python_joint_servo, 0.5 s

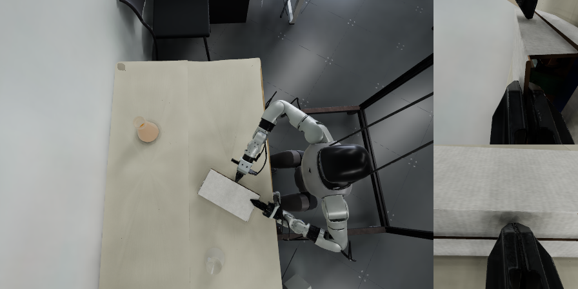R joints -60 -60 73 -10 67 11 4, 316 -14 75, 50 74 -46, 83 -56 1, 0. L joints 8 47 -26 -21 45 -5 24, 258 83 75, 83 -56 -2, -14 -19 -97, 2. Camera 417 89 1143, -2 -25 -97, -100 10 0
right.servo_j([-1.051, -1.050, 1.266, -0.169, 1.177, 0.194, 0.066])
right.gripper.move(0.000)
left.servo_j([0.147, 0.816, -0.459, -0.360, 0.782, -0.093, 0.421])
left.gripper.move(0.002)

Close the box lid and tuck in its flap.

right.servo_j([-1.139, -1.002, 1.248, -0.158, 1.251, 0.298, 0.034])
left.servo_j([0.143, 0.803, -0.468, -0.351, 0.804, -0.084, 0.434])
left.gripper.move(0.000)
